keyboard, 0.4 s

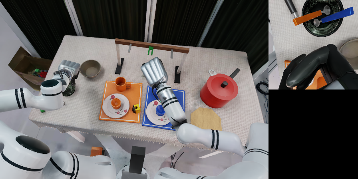R 76 624 416, -18 90 41, -52 -44 74, 27, tips -22 100 115, -40 122 135, -37 79 86, -44 88 62, -63 86 55. L -282 714 428, 5 99 -14, 4 14 99, 30, tips 5 93 116, 25 119 141, 24 83 82, 40 84 70, 57 81 61. Camera 834, 0 88 47, 100 0 0

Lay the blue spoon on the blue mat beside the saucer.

R> a1 r4 w2 k8 e3 j13 L> a38 r15 w23 k8 q12 l7
